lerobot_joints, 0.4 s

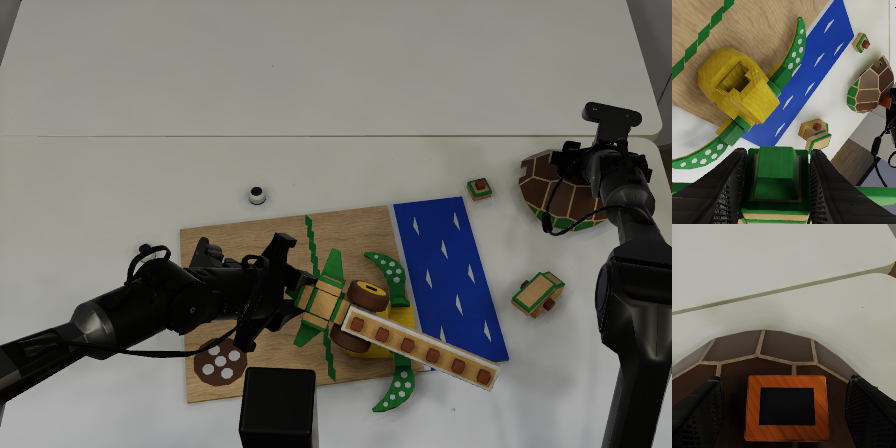R joints -8 132 -101 -5 19 8, 602 -383 92, 71 -10 -70, -18 -98 -3, 60. L joints -43 79 -53 -10 23 -91, 274 41 207, 47 -54 -70, 65 -33 69, 30. Camera -239 -34 1082, 58 3 -82, 6 -100 0
{"right_j1.pos": -7.8, "right_j2.pos": 132.4, "right_j3.pos": -100.6, "right_j4.pos": -4.9, "right_j5.pos": 18.7, "right_j6.pos": 7.8, "right_grip.pos": 61, "left_j1.pos": -43.0, "left_j2.pos": 78.8, "left_j3.pos": -52.8, "left_j4.pos": -10.3, "left_j5.pos": 23.1, "left_j6.pos": -91.3, "left_grip.pos": 31}

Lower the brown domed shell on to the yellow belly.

{"right_j1.pos": -7.9, "right_j2.pos": 134.0, "right_j3.pos": -102.5, "right_j4.pos": -4.9, "right_j5.pos": 19.9, "right_j6.pos": 8.2, "right_grip.pos": 62, "left_j1.pos": -43.0, "left_j2.pos": 78.8, "left_j3.pos": -52.8, "left_j4.pos": -10.3, "left_j5.pos": 23.1, "left_j6.pos": -91.3, "left_grip.pos": 0}
